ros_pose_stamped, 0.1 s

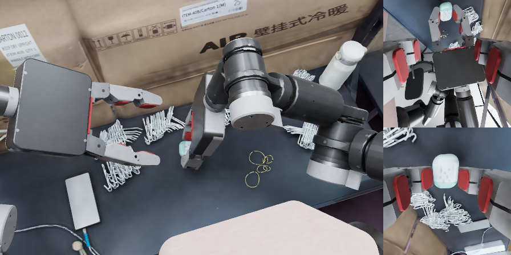R 370 -41 74, 5 20 -98, -94 35 3, 40. L 362 36 265, -10 -73 -68, 93 -32 20, 105. Camera 82 36 897, 38 -11 -92, -29 -96 0
right_pose: {position: {x: 0.3697, y: -0.0410, z: 0.0743}, orientation: {x: -0.565, y: 0.819, z: 0.068, w: 0.075}}
right_gripper: {position: 0.0396}
left_pose: {position: {x: 0.3622, y: 0.0356, z: 0.2652}, orientation: {x: 0.768, y: 0.499, z: -0.264, w: 0.302}}
left_gripper: {position: 0.1054}

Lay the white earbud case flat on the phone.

right_pose: {position: {x: 0.3686, y: -0.0401, z: 0.0864}, orientation: {x: -0.506, y: 0.856, z: 0.070, w: 0.075}}
right_gripper: {position: 0.0388}
left_pose: {position: {x: 0.3622, y: 0.0354, z: 0.2651}, orientation: {x: 0.768, y: 0.499, z: -0.264, w: 0.302}}
left_gripper: {position: 0.1055}
